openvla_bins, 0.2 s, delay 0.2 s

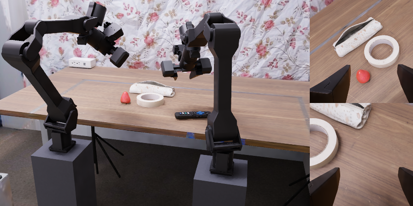R 110 -100 1363, -11 48 87, 98 -9 17, 57. L -132 -173 1285, 48 30 83, 63 55 -56, 48. Camera 527, 0 -93 -36

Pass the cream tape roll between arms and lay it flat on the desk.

108 143 152 123 112 122 137 128 129 128 128 128 129 136
